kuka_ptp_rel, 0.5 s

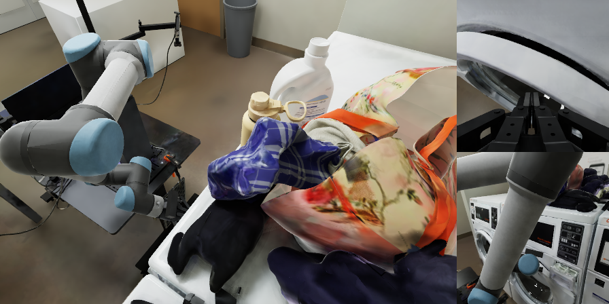R joints -238 -6 123 -198 -46 -87, 426 -100 13, 53 47 -71, 49 -85 -19, 1. Camera 788 -429 954, -33 56 -76, 86 51 0

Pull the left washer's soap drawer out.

PTP_REL {A1 0.40, A2 -0.07, A3 -0.36, A4 0.05, A5 0.05, A6 0.55}
GRIP(0.4)
